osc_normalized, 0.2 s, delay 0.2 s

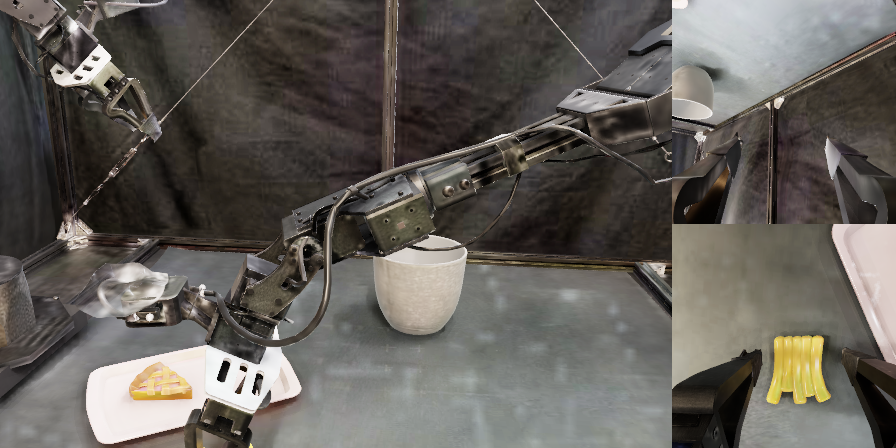R -139 133 29, -6 42 -91, 99 12 -1, 62. L 163 311 270, 50 -49 -72, 71 71 0, 63. Camera -573 -47 392, 94 13 -31, 14 -99 0

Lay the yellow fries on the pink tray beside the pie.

[-0.005, -0.005, 0.001, 0.000, 0.000, 0.000, -0.99, 0.000, 0.000, 0.000, 0.000, 0.000, 0.000, -1.00]
